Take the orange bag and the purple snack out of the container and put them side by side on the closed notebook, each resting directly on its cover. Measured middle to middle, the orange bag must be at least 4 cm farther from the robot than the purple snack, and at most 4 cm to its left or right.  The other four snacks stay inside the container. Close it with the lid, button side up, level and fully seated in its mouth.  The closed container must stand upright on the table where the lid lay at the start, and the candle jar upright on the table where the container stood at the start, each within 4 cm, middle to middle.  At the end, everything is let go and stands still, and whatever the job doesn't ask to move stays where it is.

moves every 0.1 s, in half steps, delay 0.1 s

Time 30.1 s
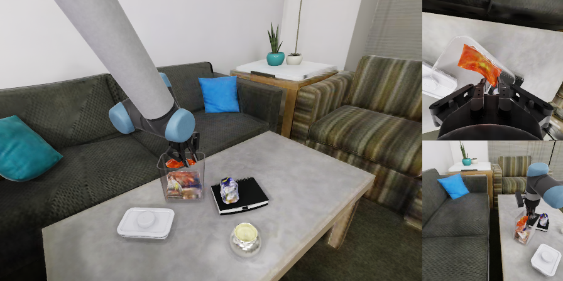C529 R478604407527596506575475562024

R526406504
R558436504500494500490
R580458506500488500490
R620482506501482498490
R639490506501480498490
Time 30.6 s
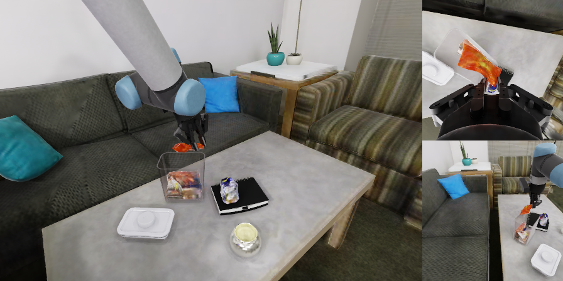C529 R489590408527596507572476565023

R656496505500478500490
R657496506500478500490
R646504506500478500490
R632510505500480500490
R601536502500484500490
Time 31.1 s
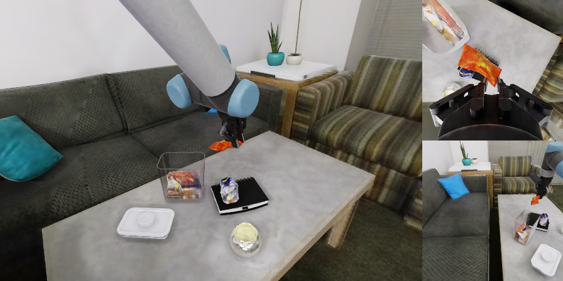C529 R522590409526596511560475576023

R577558500500490500490
R540588499
R522600499
R504594500
R503580499
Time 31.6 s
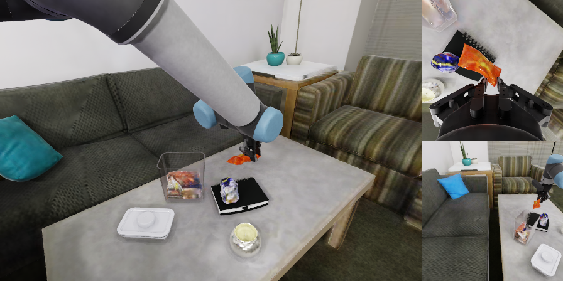C529 R534606409525596513555475580023

R501552498
R501536498
R500514500
R502506501
hold
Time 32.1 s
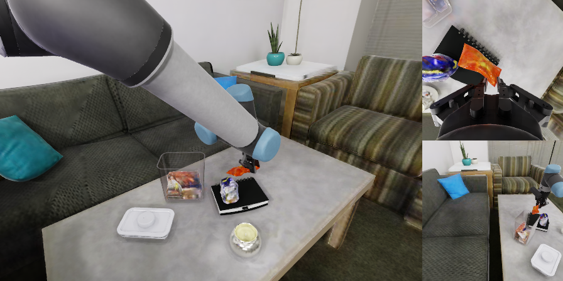C529 R534615409525596513555475580023

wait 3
R500508500
R500516500
R500534500
R500546500
R500544500
R501534498
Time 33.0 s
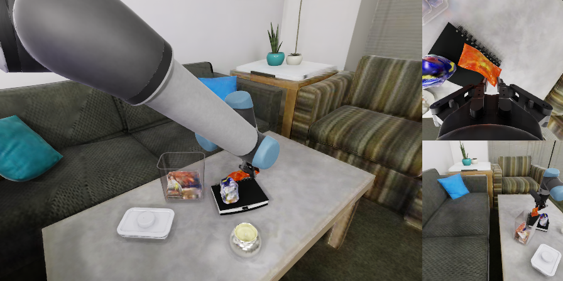C529 R535622409525596513555475580023

R501524498
R500522500
R500518500
R500516500
R500510500
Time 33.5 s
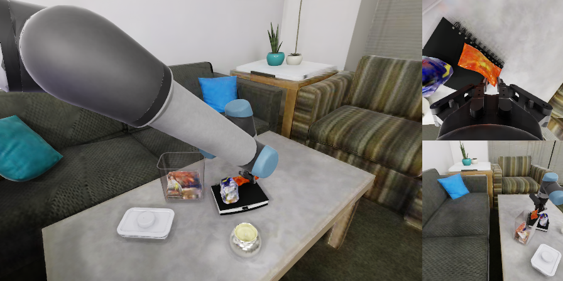C529 R535627409525596513555475580023

R500504500
hold
hold
R500500500500500500520
R500500500500500500520
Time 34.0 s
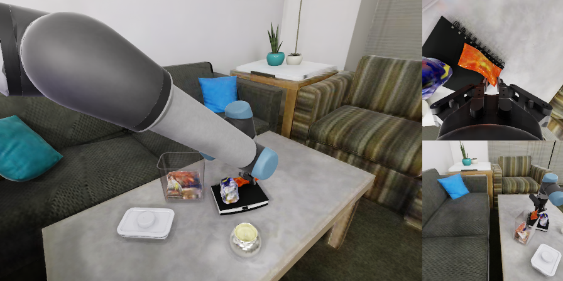C529 R535628409525596513555475580022

R500500500500500500520
R500500500500500500510
hold
hold
R500488500
R500476500
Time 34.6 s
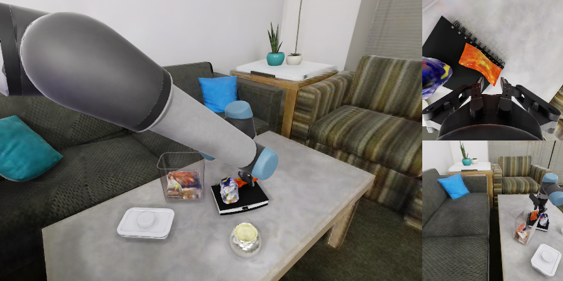C529 R535628409525596513555475580042

R500442500
R502414504
R504380505
R502368504
R484376492500496500500
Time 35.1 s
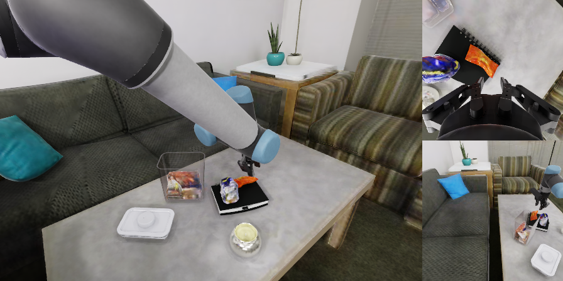C529 R534614408524596512555476580042

R465394484499490502500
R430430465494480506506
R406452455492472509506
R377472441488466512511
R367476434488462512506
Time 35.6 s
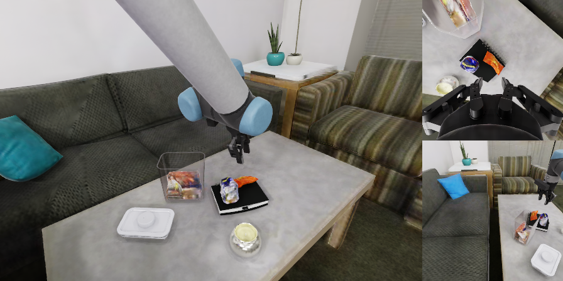C529 R520598400518598511546482587049

R358480429488462512511
R358480429488462512506
R358484429488462512510
R360488430488462512505
R369506435491468511508
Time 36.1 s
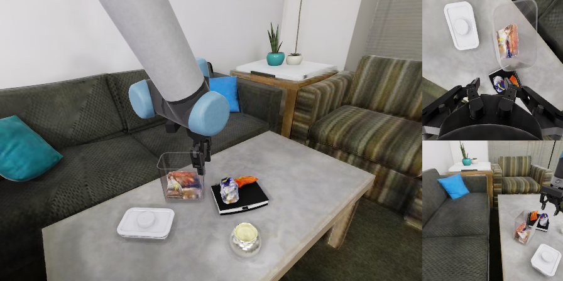C529 R488596383505600504519496598062

R374524438493476508500
R395546449496486502500
R410556456500494500500
R433556467
R442550472
